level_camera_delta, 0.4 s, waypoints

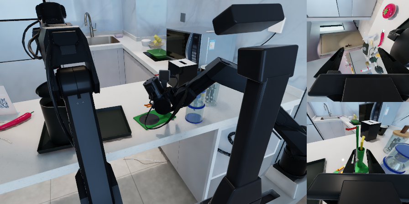R 48 373 779, 8 10 99, 100 0 -8, 28. L -387 190 681, -68 37 64, 27 93 -25, 101. Camera 533, 0 49 87, 100 0 0

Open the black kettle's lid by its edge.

R500500500500500500499 L503515496498499497500
